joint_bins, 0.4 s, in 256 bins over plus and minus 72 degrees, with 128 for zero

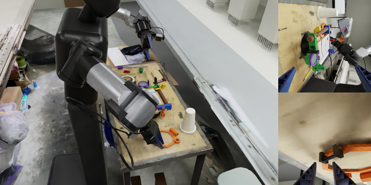R joints -64 -66 105 -133 -11 78 -144, 303 -261 14, 44 -16 -88, 29 96 -3, 28. L joints -17 83 -29 -80 158 75 110, 328 267 210, 17 -91 -38, 6 -37 93, 101. Camera 113 -981 905, 9 78 -62, 99 -12 0

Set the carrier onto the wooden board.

128 128 128 128 128 128 128 0 128 128 128 128 128 128 128 251
